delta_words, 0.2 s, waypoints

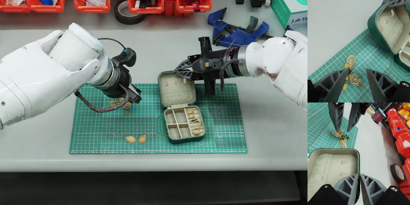R 72 769 642, -74 58 33, -11 -59 80, 4. L -59 792 584, 33 88 33, 72 -1 -70, 30. Camera 850, 0 82 57, 100 0 0

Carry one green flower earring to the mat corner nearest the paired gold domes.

R up 1 away 1 tipright 1 close 2 L left 14 down 3 away 5 cw 2 tipleft 1 open 1
